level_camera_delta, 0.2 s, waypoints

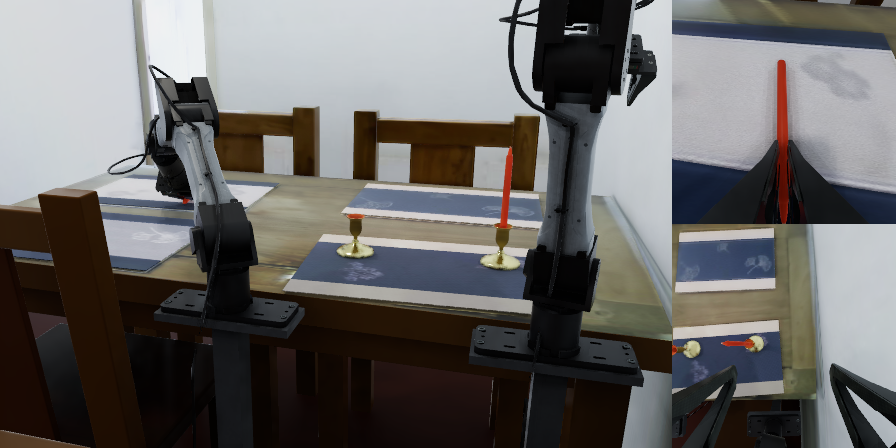R 405 99 998, 13 87 48, 96 1 -27, 98. L -357 394 1486, 6 67 74, 100 0 -8, 11. Camera 409, 0 30 95, 100 -1 0

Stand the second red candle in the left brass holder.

R500500500 L528452462489492492489
